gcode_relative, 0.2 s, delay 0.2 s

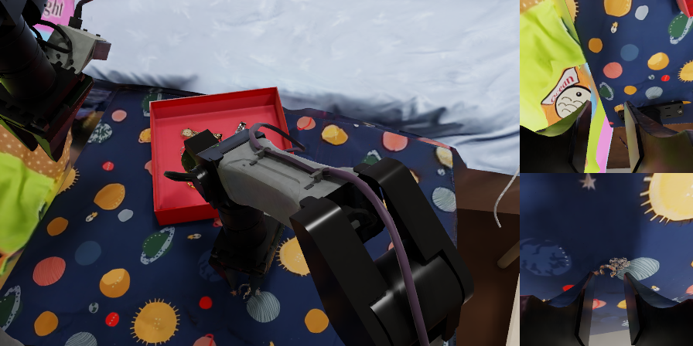R 208 -18 22, -4 -11 -99, -25 -96 12, 31. L 298 258 202, 12 2 -99, -33 -94 -6, 35. Camera -47 -71 708, 55 7 -83, 12 -99 0

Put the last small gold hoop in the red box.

T1 G91 G1 X-0.1 Y0.0 Z-1.0 A0.0 B0.0 C0.0 S31.7
T2 G91 G1 X0.0 Y0.0 Z0.0 A0.0 B0.0 C0.0 S35.2
